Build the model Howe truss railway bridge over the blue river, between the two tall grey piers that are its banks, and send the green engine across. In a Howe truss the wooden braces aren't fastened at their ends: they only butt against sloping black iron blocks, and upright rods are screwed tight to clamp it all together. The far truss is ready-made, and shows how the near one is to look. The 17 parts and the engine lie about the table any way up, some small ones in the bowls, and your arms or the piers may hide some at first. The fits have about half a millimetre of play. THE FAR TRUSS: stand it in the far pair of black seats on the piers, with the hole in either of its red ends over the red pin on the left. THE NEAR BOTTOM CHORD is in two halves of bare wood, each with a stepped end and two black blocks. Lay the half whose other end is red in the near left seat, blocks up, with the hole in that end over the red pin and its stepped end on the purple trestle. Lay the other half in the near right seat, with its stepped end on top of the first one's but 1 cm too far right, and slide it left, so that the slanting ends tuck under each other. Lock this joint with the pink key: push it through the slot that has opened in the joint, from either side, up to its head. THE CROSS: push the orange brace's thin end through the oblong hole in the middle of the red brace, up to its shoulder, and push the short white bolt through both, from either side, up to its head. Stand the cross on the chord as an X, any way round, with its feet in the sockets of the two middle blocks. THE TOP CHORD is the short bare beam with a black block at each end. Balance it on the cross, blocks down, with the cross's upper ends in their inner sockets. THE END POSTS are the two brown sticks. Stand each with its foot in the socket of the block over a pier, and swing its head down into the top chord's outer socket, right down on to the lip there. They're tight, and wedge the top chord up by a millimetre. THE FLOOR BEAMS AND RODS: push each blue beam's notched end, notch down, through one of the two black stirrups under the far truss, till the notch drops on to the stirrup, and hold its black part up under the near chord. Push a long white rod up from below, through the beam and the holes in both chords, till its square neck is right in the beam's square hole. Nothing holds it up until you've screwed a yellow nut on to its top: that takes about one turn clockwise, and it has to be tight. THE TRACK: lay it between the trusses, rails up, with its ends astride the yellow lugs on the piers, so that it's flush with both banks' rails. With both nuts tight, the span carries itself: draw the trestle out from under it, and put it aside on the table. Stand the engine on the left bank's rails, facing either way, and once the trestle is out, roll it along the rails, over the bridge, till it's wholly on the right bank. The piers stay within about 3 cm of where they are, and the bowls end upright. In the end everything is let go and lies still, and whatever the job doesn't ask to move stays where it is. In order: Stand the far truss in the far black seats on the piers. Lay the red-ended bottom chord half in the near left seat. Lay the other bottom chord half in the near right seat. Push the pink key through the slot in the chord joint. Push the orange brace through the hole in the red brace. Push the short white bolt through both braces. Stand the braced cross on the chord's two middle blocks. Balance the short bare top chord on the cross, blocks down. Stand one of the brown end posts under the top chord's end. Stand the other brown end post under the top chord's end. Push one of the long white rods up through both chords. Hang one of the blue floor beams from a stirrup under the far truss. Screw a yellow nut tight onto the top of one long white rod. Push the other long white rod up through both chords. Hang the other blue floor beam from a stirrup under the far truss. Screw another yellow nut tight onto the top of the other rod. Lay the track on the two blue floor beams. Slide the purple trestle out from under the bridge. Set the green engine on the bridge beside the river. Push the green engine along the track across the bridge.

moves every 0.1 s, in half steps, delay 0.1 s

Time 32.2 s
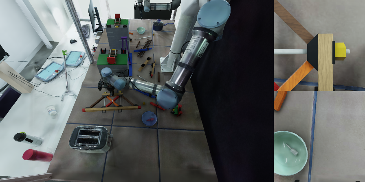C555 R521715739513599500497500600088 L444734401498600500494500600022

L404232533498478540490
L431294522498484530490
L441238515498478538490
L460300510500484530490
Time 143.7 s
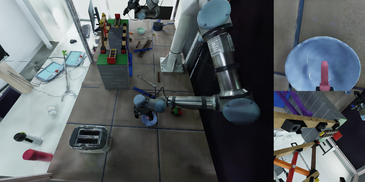C555 R474623554458526413567444451044 L534735346536593503484503599017

R521556549484474545500
R525554553484476543500
R527552555486478539500
R529550556486480537500
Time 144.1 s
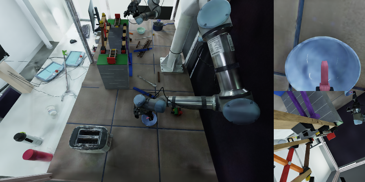C555 R476630560466511407583457464044 L534735346536593503484503599017

R531546554488482533500
R529542550488484529500
R526536545489488525500
R522530537491490519500
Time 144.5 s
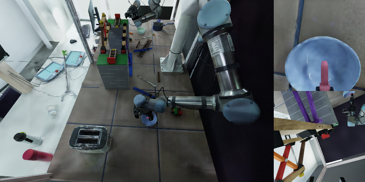C555 R480635566472501404590467473044 L534735346536593503484503599017

R518522527495494514500
R511516515496496508500
R506510508
R502508504
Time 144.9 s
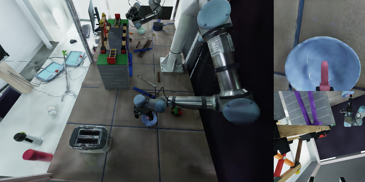C555 R482638569474498403593471476044 L534735346536593503484503599017

R500506502
R500504500
hold
hold
